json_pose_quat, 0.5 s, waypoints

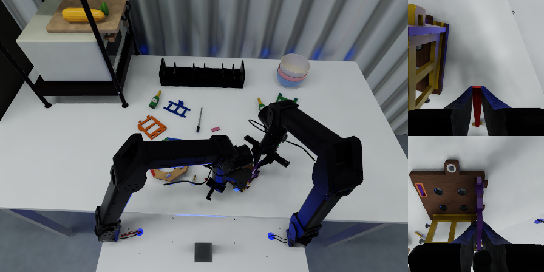R 221 -185 88, -32 25 -91, -65 -76 2, 6. L 157 -48 57, 0 -1 -100, -88 48 -1, 11. Camera -171 4 853, 56 1 -83, 2 -100 1
{"right": {"position": [0.221, -0.185, 0.088], "rotation": [0.063, -0.918, 0.338, 0.196], "gripper": 0.006}, "left": {"position": [0.157, -0.048, 0.057], "rotation": [0.001, 0.512, -0.859, 0.006], "gripper": 0.011}}

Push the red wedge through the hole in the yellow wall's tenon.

{"right": {"rotation": [0.062, -0.917, 0.340, 0.197], "gripper": 0.000}, "left": {"position": [0.122, -0.068, 0.071], "rotation": [-0.001, 0.063, -0.998, 0.003], "gripper": 0.000}}
